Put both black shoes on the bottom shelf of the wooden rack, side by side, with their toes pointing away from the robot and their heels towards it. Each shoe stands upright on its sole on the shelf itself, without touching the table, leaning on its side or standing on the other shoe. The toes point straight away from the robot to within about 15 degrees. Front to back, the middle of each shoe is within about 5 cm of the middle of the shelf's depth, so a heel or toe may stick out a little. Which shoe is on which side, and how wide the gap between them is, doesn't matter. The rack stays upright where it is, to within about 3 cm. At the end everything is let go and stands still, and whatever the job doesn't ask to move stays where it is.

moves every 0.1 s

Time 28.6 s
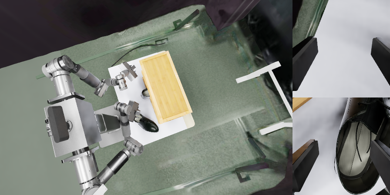C580 R484806264539591488469501405048e469780209 L472800361523583550563527427048e411801327

R498501504
R498501504500502500500
R498501503
R498500502500502500500
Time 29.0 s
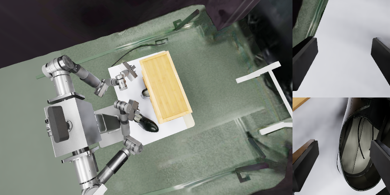C580 R484806265539591487466501406048e468779210 L472800361523583550563527427048e411801327

R499500502
R499500503499501500500
R500500502499502499500
R501499502
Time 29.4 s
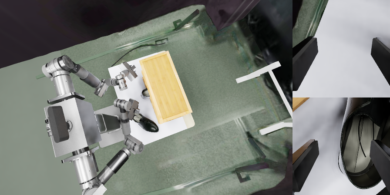C580 R483806266539591485464500407048e470777211 L472800361523583550563527427048e411801327

R500500502500501500500
R500500502500502500500
R499500502
R501500502499501499500
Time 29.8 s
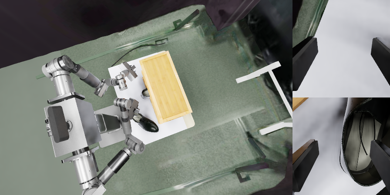C580 R482807267538591484461500408048e473774212 L472800361523583550563527427048e411801327

R500500502
R502499502499501499500
R500500502500502499500
R502499501
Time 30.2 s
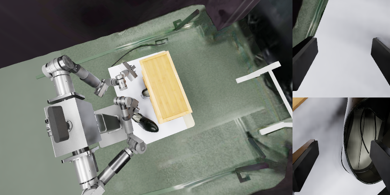C580 R482807268539591483459500409048e476769213 L472800361523583550563527427048e411801327

hold
Re504495501
Re504495501
hold
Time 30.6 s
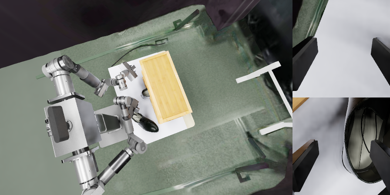C580 R482806268539590483460500409048e477768213 L472800361523583550563527427048e411801327

hold
hold
hold
hold
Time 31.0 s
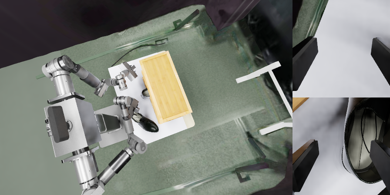C580 R482807268539591483460500408048e477768213 L472800361523583550563527427048e411801327

hold
hold
R501506500
R501512499
R501514498
